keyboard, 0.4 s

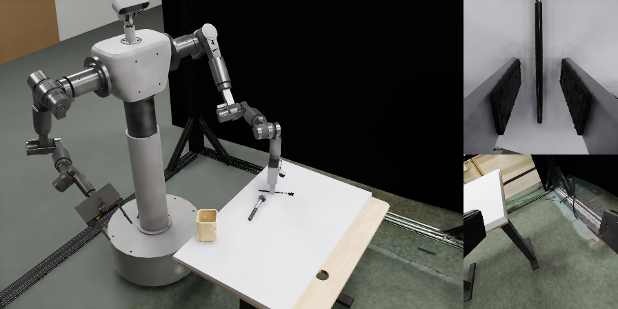R -435 1232 1293, 66 39 -64, -75 31 -58, 94. L 185 1303 1628, 0 100 -1, -16 -1 -99, 32. Base. Camera 1326, 0 56 83, 100 0 0

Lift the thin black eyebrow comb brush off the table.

L> f2 x8
